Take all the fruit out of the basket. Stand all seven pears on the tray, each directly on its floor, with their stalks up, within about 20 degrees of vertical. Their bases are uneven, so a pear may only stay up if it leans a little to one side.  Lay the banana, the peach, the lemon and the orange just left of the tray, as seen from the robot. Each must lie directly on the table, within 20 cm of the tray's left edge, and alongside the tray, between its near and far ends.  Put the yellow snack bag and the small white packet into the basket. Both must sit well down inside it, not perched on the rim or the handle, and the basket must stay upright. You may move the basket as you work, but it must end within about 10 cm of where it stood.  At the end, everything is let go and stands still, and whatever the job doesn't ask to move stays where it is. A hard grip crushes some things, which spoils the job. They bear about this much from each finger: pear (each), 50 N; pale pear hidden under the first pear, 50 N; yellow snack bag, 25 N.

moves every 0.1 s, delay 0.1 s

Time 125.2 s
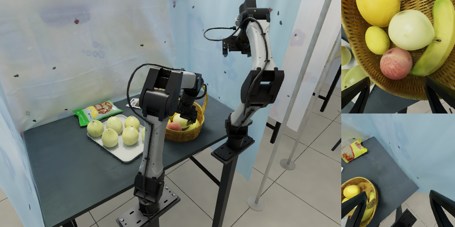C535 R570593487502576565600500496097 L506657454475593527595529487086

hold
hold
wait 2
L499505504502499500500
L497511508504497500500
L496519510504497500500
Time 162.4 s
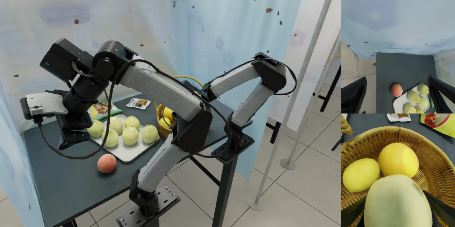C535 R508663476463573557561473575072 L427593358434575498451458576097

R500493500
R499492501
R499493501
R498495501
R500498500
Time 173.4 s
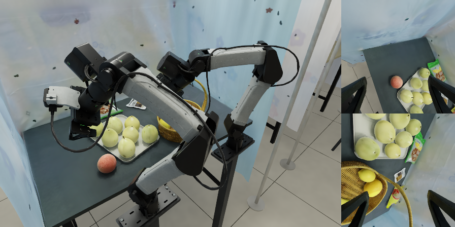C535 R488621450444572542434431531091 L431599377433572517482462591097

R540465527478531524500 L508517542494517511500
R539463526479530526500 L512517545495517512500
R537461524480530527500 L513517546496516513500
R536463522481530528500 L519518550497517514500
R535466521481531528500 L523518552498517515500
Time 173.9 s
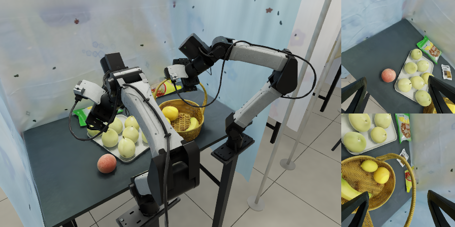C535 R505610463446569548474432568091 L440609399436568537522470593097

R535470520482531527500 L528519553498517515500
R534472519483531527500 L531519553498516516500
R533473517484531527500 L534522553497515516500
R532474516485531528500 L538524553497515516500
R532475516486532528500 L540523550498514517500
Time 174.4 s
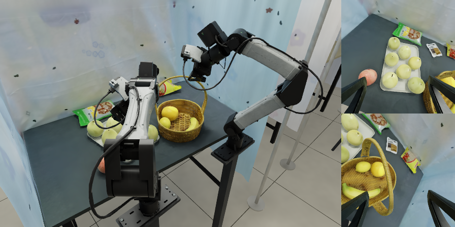C535 R522602473451566557525448582091 L457619422443561555557482580097

R531477515488532528500 L543523548499514517500
R530478513489532527500 L544522546499514518500
R529479512490532527500 L546523545499514518500
R528479512491533526500 L546525544499514519500
R528481512492533526500 L547527543499514519500
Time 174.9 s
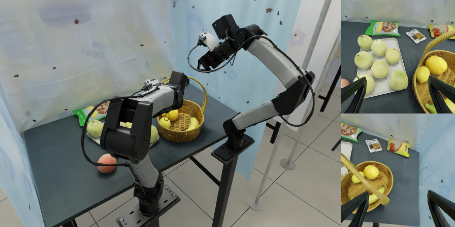C535 R537598479463566566572476565091 L480631443449556566578498562097

R528482511492534526500 L545529544499514520500
R528484511493534525500 L544530546499514520500
R527485509493534525500 L539529548499513519500
R526487510494534524500 L535526551499512518500
R525490511493534523500 L525521546500509516500
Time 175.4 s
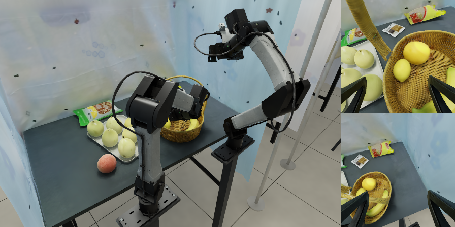C535 R552594482478566572597505524091 L499649460454552572589521542097

R524492512493534523500 L517520540500506514500
R525492512494534522500 L508516530501504512500
R525492512495534521500 L503514524501502510500
R522492511497531519500 L498511517500501509500
R520492510498527516500 L497510514500500507500
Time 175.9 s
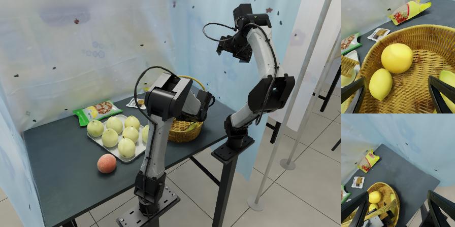C535 R563594485495573568592530476091 L507659473456549576589533531097

R516492508500521513500 L494508511500499506500
R513492507502517510500 L492508509500498506500
R509492507503512507500 L492506506500497505500
R507491507504510505500 L493504504500497504500
R505490508504506503500 L493502503500497503500
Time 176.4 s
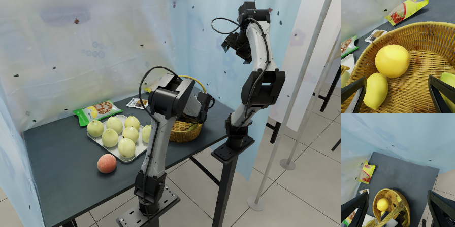C535 R569594486502577564578539451091 L508662476456547576589536529097

R503491507505504502500 L492501502500497503500
R502491507505502501500 L492502502500497503500
R501491507505500500500 L492502501500497503500
R501491507505500499500 L493502501500497503500
R501491507506500499500 L495501500500498502500
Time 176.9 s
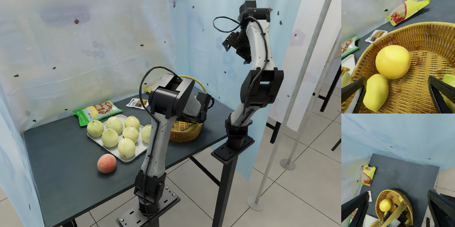C535 R570594486502577563574541447091 L507663476455547576588537529097

R501492507505500499500 L497500500
R500493507505500499500
R500493507505500499500
R500494506504500499500
R501496505
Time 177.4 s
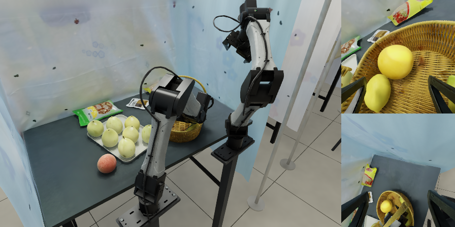C535 R570593487502576565574542448091 L506663477453546575587539531097

R501498503
hold
hold
hold
hold
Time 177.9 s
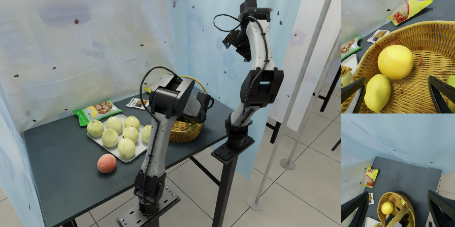C535 R570592488503574567574543449091 L506663477453546575587539531097

hold
hold
hold
L499502505
L497504510500502500500
L493508517
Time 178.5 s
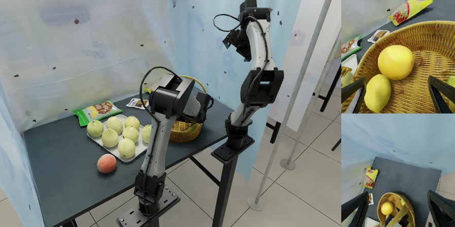C535 R571592488503574567574543449091 L505663477453546575587539531097

L491511521500503500500
L491512523500503499500
L493512523500504499500
L496510521500504498500
L499508519500504498500
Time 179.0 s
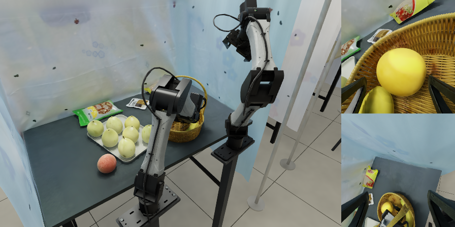C535 R571592488503574567574543449091 L498668484450545574585541532097

L501506515500504498500
L503505513500504498500
L503505510500503498500
L503505509500503498500
L504504507500503498500
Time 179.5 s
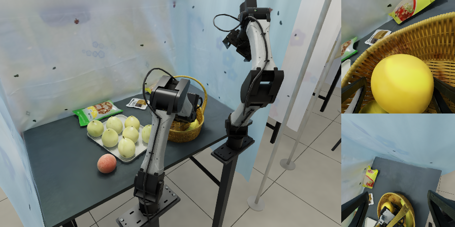C535 R571592488503574567574543449091 L496670488451545574585541532097

L505502505500503498500
L506501504500503498500
L506501504500503498500
L506501504500503498500
L506501504500503498500
L505501503
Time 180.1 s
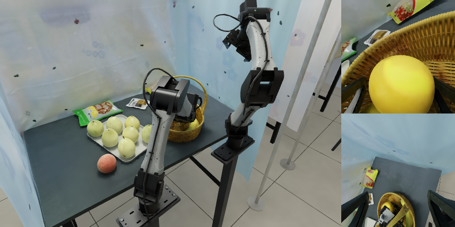C535 R571592488503574567574543449091 L496671489451546575586541531097

L503502502
L502502501
hold
hold
hold
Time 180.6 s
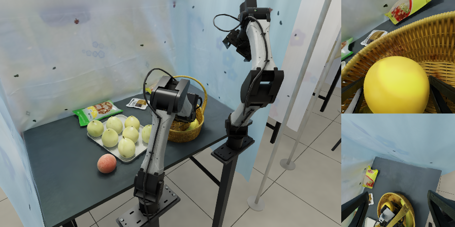C535 R571592488503574567574543449091 L497671489454546575587540529097

L500499500500499500493
L499499500500499500493
L499500499500499500486
L499501498499499500486
L499502498499500500487
L499502498499499500490
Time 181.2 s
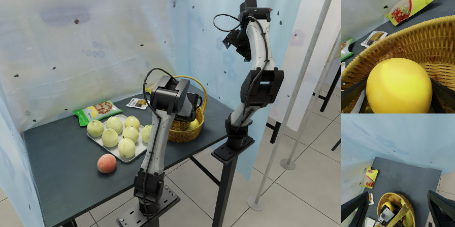C535 R571592488503574567574543449091 L497671490454546576587540529082

L499501498499500500492
L499501498499500500493
L499501498499500500493
L499499496500499500490
L499496495
L499492492
L499488488
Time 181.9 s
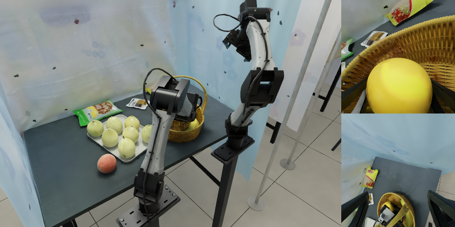C535 R571592488503574567574543449091 L497671490454546576587539529081

L499483485
L499477482
L499473484
L501470486
L503474489
